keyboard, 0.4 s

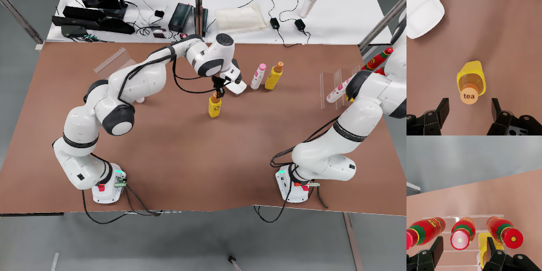R 1021 841 729, 21 98 -4, -19 0 -98, 64. L 82 948 606, -1 100 0, 21 0 -98, 59. Camera 1213, 1 94 35, 100 -1 0

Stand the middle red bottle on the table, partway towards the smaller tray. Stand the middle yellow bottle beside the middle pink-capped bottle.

R> a1 f1 w1 x1 L> a1 r1
